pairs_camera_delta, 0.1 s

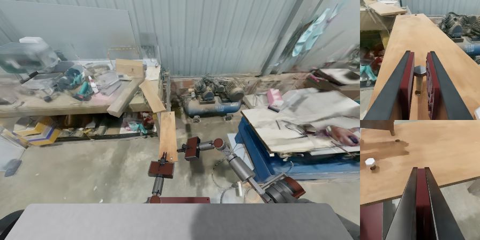R -7 222 879, -80 28 53, 17 -74 65, 0. L -105 241 860, 8 -60 79, 100 7 -4, 9. Base. Camera 1640, 1 -67 -75

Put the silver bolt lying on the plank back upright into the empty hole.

R: position x=+0 y=+0 z=+0 rotation rx=+0.0 ry=+0.1 rz=-0.1 | L: position x=-1 y=+0 z=+5 rotation rx=+0.5 ry=-0.1 rz=-0.1 grip=-9 | base forward=+0 left=+0 turn_left=+0.0
